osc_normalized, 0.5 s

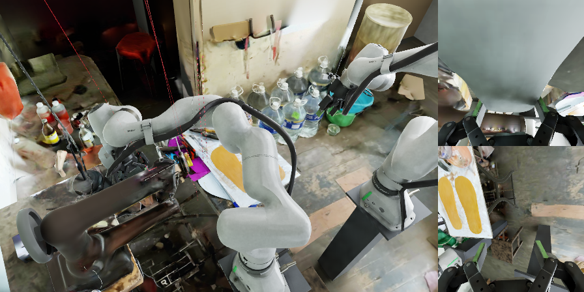R 364 -270 179, 5 41 -91, 0 -91 -41, 90. L 493 551 72, -45 -13 -88, 31 -95 -2, 89. Camera -266 591 1173, 55 -30 -78, -47 -88 1

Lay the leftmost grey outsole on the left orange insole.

[0.000, 0.000, 0.000, 0.000, 0.000, 0.000, -1.00, 0.030, -0.389, 0.247, -0.008, -0.011, -0.039, -0.69]
